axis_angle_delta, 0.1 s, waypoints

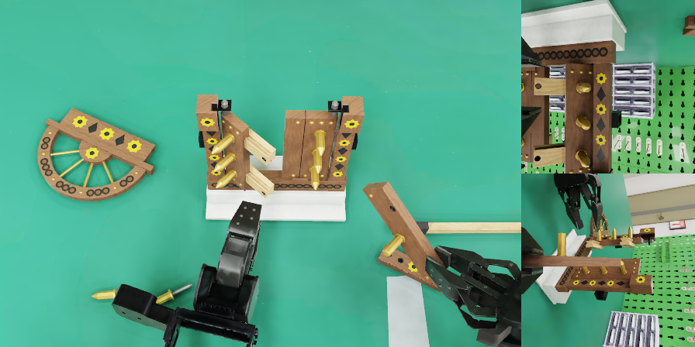R 419 -156 144, 65 72 -25, 73 -68 -3, 12. L 498 73 98, 97 -24 -1, 1 0 100, 40. Camera 140 55 832, 50 0 -86, 1 -100 0

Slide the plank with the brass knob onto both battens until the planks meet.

right position: -0.4 1.4 -0.4; rotation: 0.68 0.24 -0.69 4.1; gripper: 0.0
left position: 0.0 0.1 0.0; rotation: -0.80 -0.38 0.47 0.3; gripper: 4.0
